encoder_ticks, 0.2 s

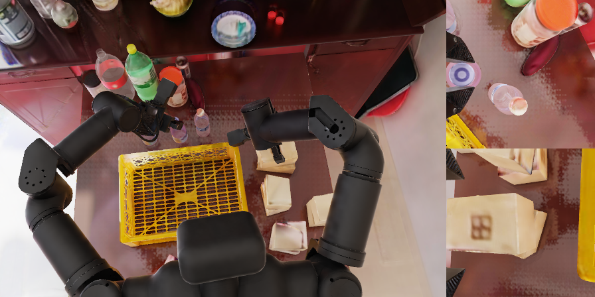R joints 64 -159 -41 -102 -52 56 39, 455 -239 168, 3 -33 -94, 100 8 0, 103. L joints 90 142 87 -83 104 55 20, 571 121 202, 35 -24 -90, -56 -83 0, 31. Camera 17 -20 1313, 37 -2 -93, -9 -100 -2
2771,239,1582,884,1457,2687,2492,103,3071,3662,3034,1104,3235,2675,2277,31

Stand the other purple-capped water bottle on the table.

2771,239,1582,884,1457,2687,2492,103,3085,3667,3028,1110,3221,2662,2270,23
